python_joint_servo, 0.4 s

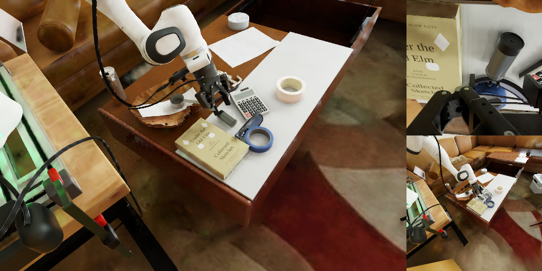R joints 43 91 -39 -97 47 163 67, 549 -139 77, 4 -52 -85, 98 18 -7, 61. Camera 141 -592 699, 36 51 -78, 75 -65 -9
arm.servo_j([0.754, 1.592, -0.684, -1.701, 0.818, 2.840, 1.166])
arm.gripper.move(0.061)

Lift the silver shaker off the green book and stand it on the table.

arm.servo_j([0.792, 1.665, -0.747, -1.627, 0.765, 2.729, 1.468])
